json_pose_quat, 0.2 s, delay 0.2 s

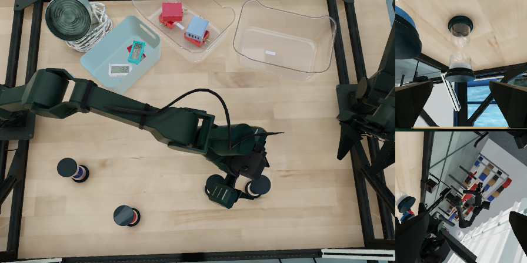R -189 -333 218, -75 60 -29, -55 -32 77, 79. L -205 -149 117, -39 -66 -64, 86 -50 0, 79. Camera -308 -4 909, 27 -2 -96, -4 -100 1
{"right": {"position": [-0.189, -0.333, 0.218], "rotation": [0.076, 0.555, -0.578, -0.593], "gripper": 0.079}, "left": {"position": [-0.205, -0.149, 0.117], "rotation": [0.211, 0.784, 0.451, -0.370], "gripper": 0.079}}

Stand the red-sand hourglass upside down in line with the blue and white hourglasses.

{"right": {"gripper": 0.080}, "left": {"position": [-0.202, -0.145, 0.124], "rotation": [0.210, 0.785, 0.450, -0.370], "gripper": 0.080}}
